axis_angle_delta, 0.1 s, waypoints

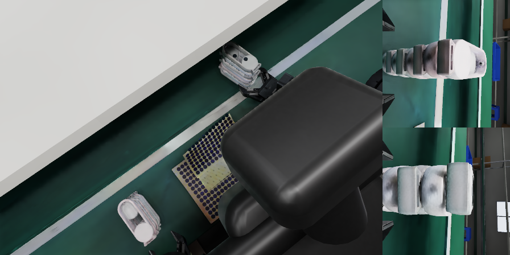R 290 -258 40, 94 23 -27, 23 -97 -2, 78. L 17 303 88, 88 8 -48, 8 -100 -1, 80. Camera 134 105 945, 14 -10 -99, -59 -80 0

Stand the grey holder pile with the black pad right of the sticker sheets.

right position: -0.1 0.0 -1.5; rotation: -0.23 0.97 0.10 6.2; gripper: 7.9
left position: 0.0 0.0 0.0; rotation: 0.19 0.98 0.10 0.3; gripper: 8.0
